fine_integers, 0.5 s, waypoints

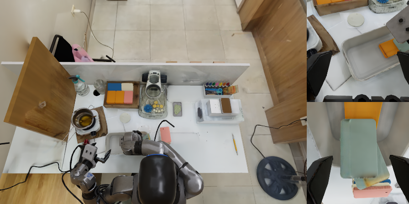R 202 88 88, 3 -23 -97, 100 9 1, 71. L 158 272 185, 72 -34 -60, -37 -92 8, 82. Camera 67 27 1037, 37 -1 -93, 1 -100 1
20177,8808,8824,19954,21778,-2315,7069,15785,27153,18454,25753,-4463,12589,8169

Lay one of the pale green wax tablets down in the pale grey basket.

20183,8018,6104,20310,21543,-2665,6726,15781,27172,18459,25766,-4464,12591,8180
